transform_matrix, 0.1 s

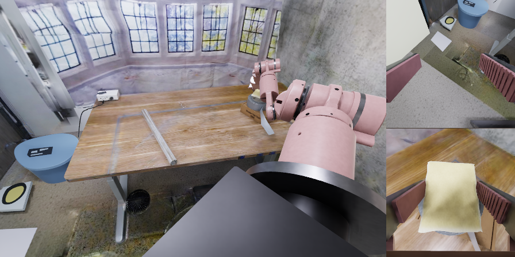R 446 -1031 157, 15 -70 -70, -98 -21 0, 72. L 570 444 -11, 73 0 -69, 0 -100 -1, 81. Base. Head -45 41. Camera 40 -42 724, 53 -53 -66, -71 -71 0
right matrix: 0.147 -0.977 0.154 0.446 -0.684 -0.213 -0.698 -1.031 0.714 -0.002 -0.700 0.157; gripper: 0.072
left matrix: 0.685 0.000 0.728 0.570 -0.005 -1.000 0.005 0.444 0.728 -0.007 -0.685 -0.011; gripper: 0.081
base: 0.000 0.000 0.000
head: -0.785 0.714

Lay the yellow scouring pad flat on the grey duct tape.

right matrix: 0.138 -0.978 0.159 0.449 -0.690 -0.210 -0.693 -1.028 0.711 -0.014 -0.703 0.145; gripper: 0.067
left matrix: 0.685 0.001 0.728 0.570 -0.005 -1.000 0.005 0.444 0.728 -0.007 -0.685 -0.011
head: -0.782 0.714
